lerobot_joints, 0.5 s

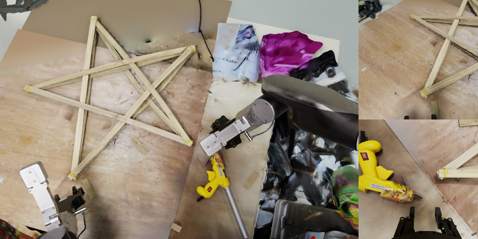R joints 90 55 -119 -90 22 2 43, 431 -206 57, 10 38 -92, 93 30 23, 36. L joints 9 14 11 -128 -67 61 68, 381 224 100, 61 10 -79, 17 -99 1, 40. Camera 169 -12 987, 35 -10 -93, -28 -96 0
{"right_j1.pos": 90.0, "right_j2.pos": 54.8, "right_j3.pos": -119.2, "right_j4.pos": -89.6, "right_j5.pos": 22.4, "right_j6.pos": 1.7, "right_j7.pos": 43.0, "right_grip.pos": 52, "left_j1.pos": 9.4, "left_j2.pos": 14.1, "left_j3.pos": 11.3, "left_j4.pos": -127.8, "left_j5.pos": -66.7, "left_j6.pos": 61.4, "left_j7.pos": 68.1, "left_grip.pos": 57}

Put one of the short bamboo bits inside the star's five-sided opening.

{"right_j1.pos": 94.1, "right_j2.pos": 64.6, "right_j3.pos": -130.2, "right_j4.pos": -98.7, "right_j5.pos": 14.0, "right_j6.pos": -8.7, "right_j7.pos": 53.0, "right_grip.pos": 52, "left_j1.pos": 9.4, "left_j2.pos": 14.1, "left_j3.pos": 11.3, "left_j4.pos": -127.8, "left_j5.pos": -66.7, "left_j6.pos": 61.4, "left_j7.pos": 68.1, "left_grip.pos": 57}
